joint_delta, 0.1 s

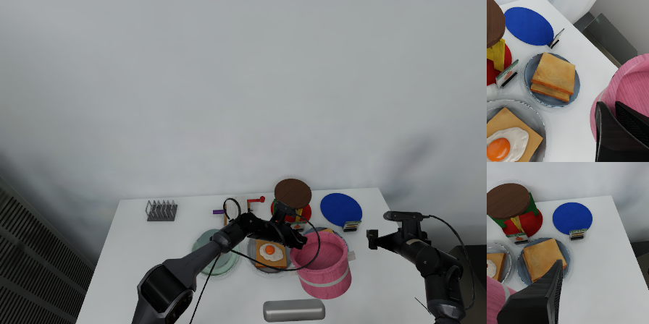R joints -25 53 -49 18 47 -25, 262 -364 263, 70 -9 -71, -11 -99 1, 99. L joints -42 106 -82 -59 39 43, 291 -124 211, 8 -81 -58, -77 -42 48, 11. Camera -101 59 959, 70 -2 -71, -5 -100 -2

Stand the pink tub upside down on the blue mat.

R500500500500500500501 L545500483446556433489
